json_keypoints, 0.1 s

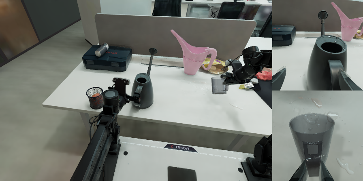R 385 -255 139, 45 16 -88, 19 -98 -8, 19. L 243 263 156, 97 -21 -8, -21 -98 4, 87. Camera -307 144 622, 75 11 -65, 15 -99 0
{"right": {"points": [330.5, -274.6, 243.9, 380.9, -236.0, 140.2, 388.2, -274.4, 136.9]}, "left": {"points": [126.6, 288.7, 165.8, 232.2, 210.7, 158.1, 254.7, 315.3, 153.3]}}

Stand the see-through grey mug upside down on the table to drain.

{"right": {"points": [327.4, -290.7, 255.7, 362.7, -266.0, 143.2, 365.6, -288.2, 141.5]}}
